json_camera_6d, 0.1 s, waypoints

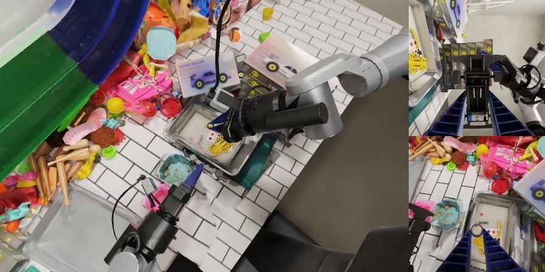R 25 -32 591, -67 8 73, 31 -87 39, 20. L -10 87 562, 51 -80 30, 1 -35 -94, 35. Camera 771, 1 -34 -94
{"right": {"position": [0.025, -0.032, 0.591], "rotation": [-0.670, -0.490, -0.558, 0.314, -0.868, 0.386], "gripper": 0.020}, "left": {"position": [-0.010, 0.087, 0.562], "rotation": [-0.858, -0.485, 0.171, 0.010, -0.347, -0.938], "gripper": 0.035}}

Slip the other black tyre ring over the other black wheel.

{"right": {"position": [0.026, -0.013, 0.547], "rotation": [-0.681, -0.338, -0.650, 0.086, -0.918, 0.387], "gripper": 0.000}, "left": {"position": [-0.008, 0.086, 0.562], "rotation": [-0.856, -0.484, 0.182, 0.000, -0.352, -0.936], "gripper": 0.000}}
